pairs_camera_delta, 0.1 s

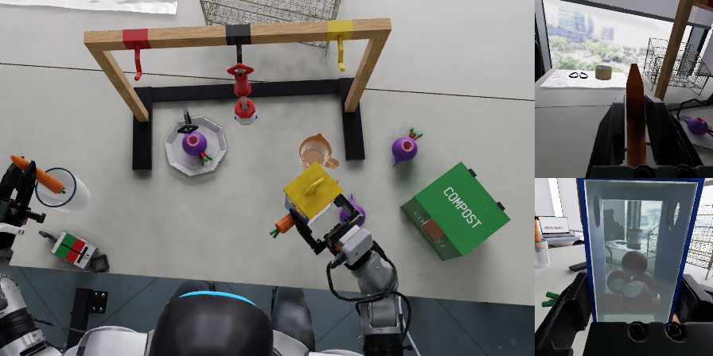R 70 38 823, -65 -76 3, 76 -64 16, 60. L -384 -20 791, 30 -94 14, 94 27 -20, 15. Camera 927, 0 -25 -97

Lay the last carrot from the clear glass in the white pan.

R: position x=+0 y=+0 z=+0 rotation rx=+0.0 ry=+0.1 rz=+0.0 grip=-41 | L: position x=+8 y=-15 z=-47 rotation rx=+1.6 ry=-0.2 rz=+1.2 grip=-15
